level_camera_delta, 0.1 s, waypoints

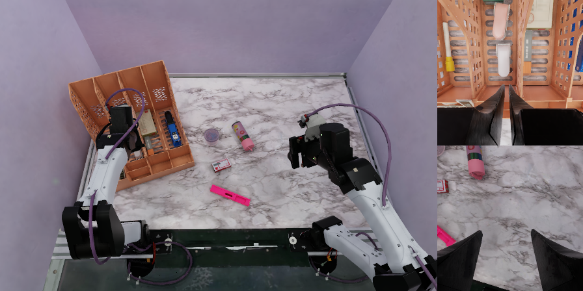R 272 759 395, -25 65 72, 94 0 33, 67. L -290 834 458, -21 79 58, 94 -1 35, 5. Camera 961, 1 88 48, 100 -2 0

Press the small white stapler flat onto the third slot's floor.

R500500500500500500499 L529458455495499499515
